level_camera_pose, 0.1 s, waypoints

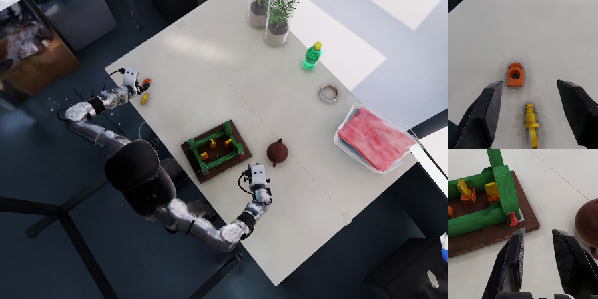R 105 1157 243, -11 50 86, 99 0 13, 27. L -353 1171 608, 28 67 69, 94 -5 -33, 54. Camera 1257, -1 97 26, 100 1 0
R526789311489550586599500513027 L412793402528567569594495467054

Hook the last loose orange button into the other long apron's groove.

R526789311489550586599501512027 L410805406523570568595500468054
